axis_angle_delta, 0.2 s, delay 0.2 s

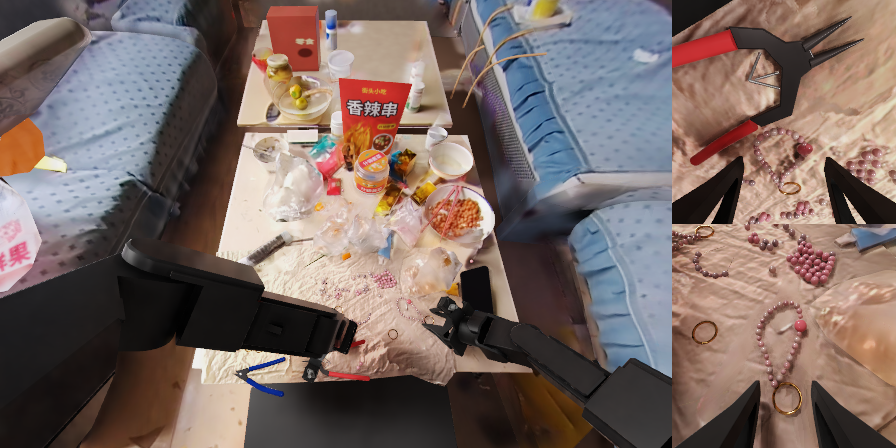R 380 -196 22, 40 58 -71, 82 -57 0, 39. L 350 46 29, 9 -5 -99, 38 92 -1, 63. Base. Camera 216 27 771, 50 1 -87, 0 -100 -1

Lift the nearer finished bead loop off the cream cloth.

right position: 0.0 -0.2 -0.2; rotation: -0.87 0.48 -0.05 0.3; gripper: 4.0
left position: 0.0 -0.3 0.0; rotation: -0.74 -0.41 -0.54 0.2; gripper: 6.1
